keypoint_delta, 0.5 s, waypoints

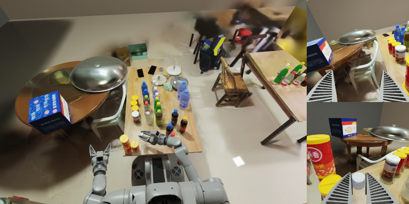R -130 1134 563, -82 39 42, 45 -1 89, 35. L -409 1031 428, -29 36 88, 94 27 20, 118. Camera 1301, -2 78 62, 100 3 0

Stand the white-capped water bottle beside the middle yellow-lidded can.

R543519434507500518508502504 L501500501499500499499500499
